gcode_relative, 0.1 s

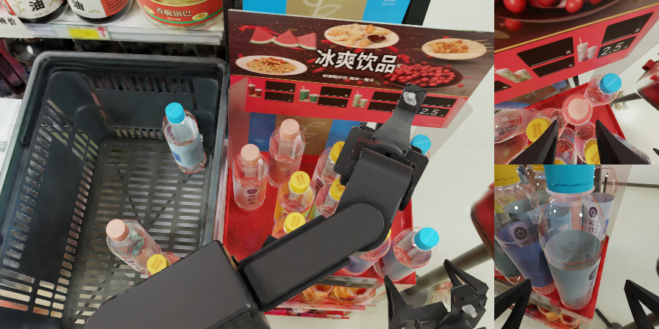R 378 -226 111, 94 1 -34, 1 -100 -1, 99. L 544 -187 250, 49 -42 -76, -65 -76 1, 39. Camera 309 70 870, 39 -10 -92, -24 -97 0

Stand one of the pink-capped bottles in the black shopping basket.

T1 G91 G1 X0.0 Y0.0 Z0.0 A0.0 B0.0 C0.0 S98.9
T2 G91 G1 X2.7 Y-3.8 Z-10.9 A0.0 B0.0 C0.0 S39.5
